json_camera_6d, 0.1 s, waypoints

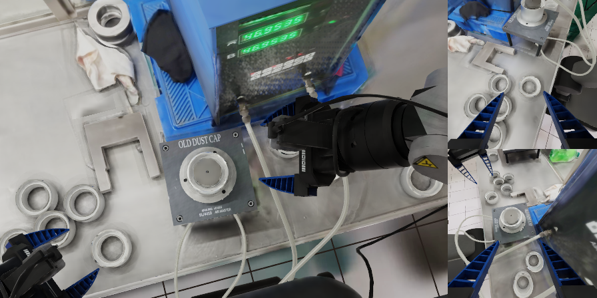R 72 4 796, -67 10 74, 4 -98 18, 84. L -249 178 847, 52 -28 81, 64 76 -15, 81. Camera 970, 0 -18 -98
{"right": {"position": [0.072, 0.004, 0.796], "rotation": [-0.742, -0.149, -0.654, 0.041, -0.983, 0.177], "gripper": 0.084}, "left": {"position": [-0.249, 0.178, 0.847], "rotation": [0.570, -0.589, -0.573, 0.637, 0.757, -0.146], "gripper": 0.081}}

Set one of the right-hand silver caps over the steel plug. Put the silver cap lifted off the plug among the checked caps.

{"done": true}
